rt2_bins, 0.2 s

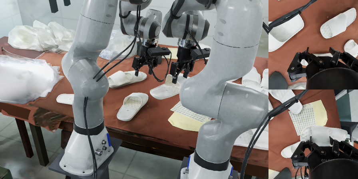R 396 -23 158, -15 9 -98, -87 45 18, 73. L 506 195 89, -16 11 -98, -81 56 19, 88. Camera -693 -231 792, 79 31 -53, 37 -93 -1

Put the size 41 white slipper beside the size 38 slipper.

0 123 140 125 129 128 147 160 112 144 128 126 128 114 1
